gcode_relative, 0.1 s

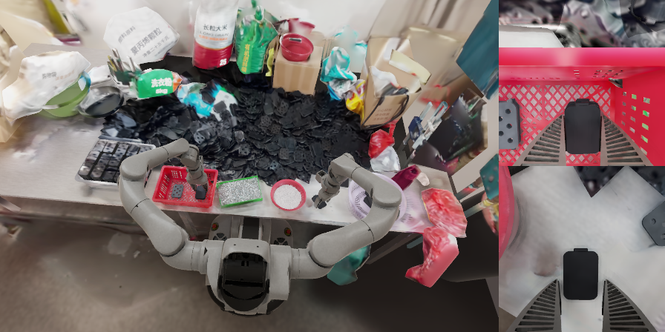R 449 -379 16, 0 0 -100, 53 -85 0, 67. L 477 289 30, 0 0 -100, -3 -100 0, 53. Camera -196 -19 1346, 54 3 -84, 7 -100 1

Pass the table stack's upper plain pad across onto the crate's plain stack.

T1 G91 G1 X-1.3 Y0.6 Z-1.0 A0.0 B0.0 C0.0 S67.5
T2 G91 G1 X0.0 Y0.0 Z0.0 A0.0 B0.0 C0.0 S51.4
